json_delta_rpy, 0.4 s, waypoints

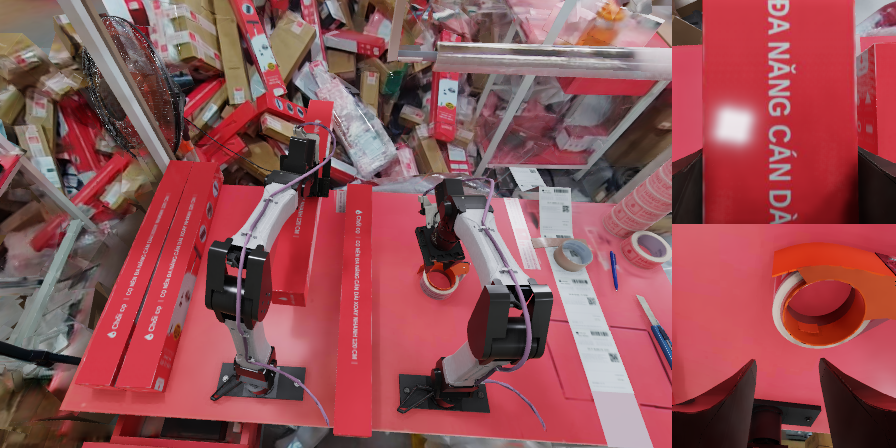R 281 -201 121, 13 3 -99, 22 -98 0, 47. L 481 147 176, 75 -3 -66, -4 -100 0, 79. Camera -127 41 913, 55 2 -83, 6 -100 1

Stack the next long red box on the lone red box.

{"right": {"position": {"x": 0.0, "y": -0.2, "z": -0.1}, "grip": 0.53}, "left": {"position": {"x": -32.9, "y": -40.1, "z": 37.6}, "rotation": {"roll": -1.3, "pitch": -5.4, "yaw": 3.8}, "grip": 0.75}}
